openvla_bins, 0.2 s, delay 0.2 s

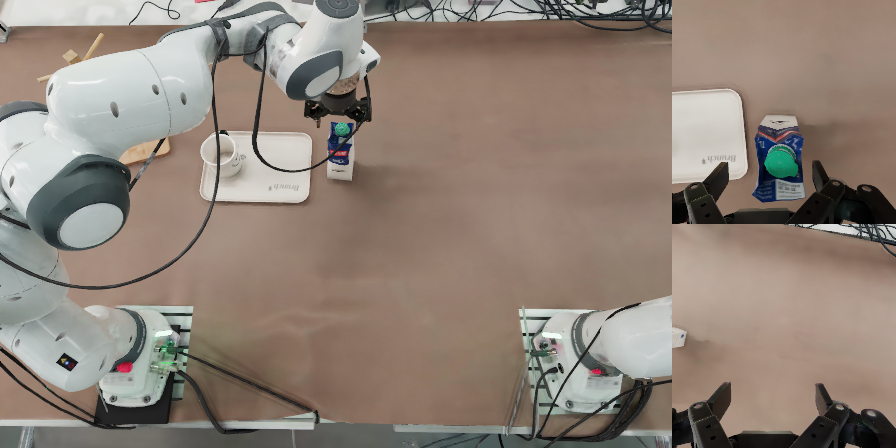R 478 -405 721, -3 32 95, 98 -17 9, 85. L 6 -232 954, 0 31 95, 100 7 -3, 85. Camera 1037, -2 -33 -94

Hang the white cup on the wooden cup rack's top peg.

128 128 128 128 128 128 253 106 128 131 122 126 128 255
